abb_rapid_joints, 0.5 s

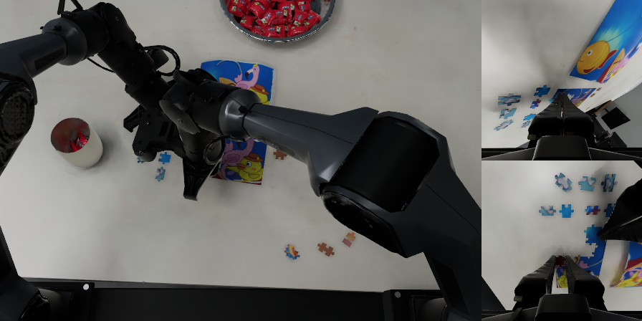R joints 54 128 -92 2 59 -27, 247 58 29, -2 -2 -100, 98 -19 -1, 18. L joints -10 122 -78 -36 64 -11, 329 97 17, -22 -55 -80, 36 -81 46, 0. Camera -1 -4 704, 36 1 -93, 2 -100 0
T_ROB_R: MoveAbsJ [54.2,128.4,-92.2,2.0,58.7,-27.5], vmax, fine, tool0;
T_ROB_R: g_MoveTo 18.4;
T_ROB_L: MoveAbsJ [-9.8,122.5,-78.0,-35.6,63.7,-11.4], vmax, fine, tool0;
T_ROB_L: g_MoveTo 0.0;

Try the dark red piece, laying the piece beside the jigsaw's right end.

T_ROB_R: MoveAbsJ [54.9,130.8,-93.8,2.2,58.1,-30.9], vmax, fine, tool0;
T_ROB_R: g_MoveTo 0.0;
T_ROB_L: MoveAbsJ [-10.1,122.6,-77.5,-34.7,62.6,-11.5], vmax, fine, tool0;
